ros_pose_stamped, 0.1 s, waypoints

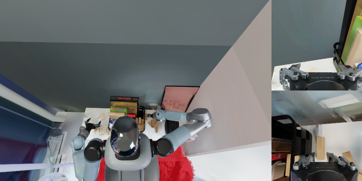R 370 -187 65, 27 31 -91, -3 -94 -33, 32. L 300 334 225, 79 -21 -57, -26 -97 -1, 104. Camera -89 -50 1445, 50 0 -87, -2 -100 -1
right_pose: {position: {x: 0.3696, y: -0.1868, z: 0.0654}, orientation: {x: -0.977, y: 0.037, z: -0.131, w: 0.166}}
right_gripper: {position: 0.0316}
left_pose: {position: {x: 0.2999, y: 0.3344, z: 0.2249}, orientation: {x: 0.879, y: -0.117, z: 0.458, w: 0.057}}
left_gripper: {position: 0.1036}

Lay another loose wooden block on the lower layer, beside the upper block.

right_pose: {position: {x: 0.3786, y: -0.1782, z: 0.0413}, orientation: {x: -0.977, y: 0.038, z: -0.129, w: 0.163}}
right_gripper: {position: 0.0311}
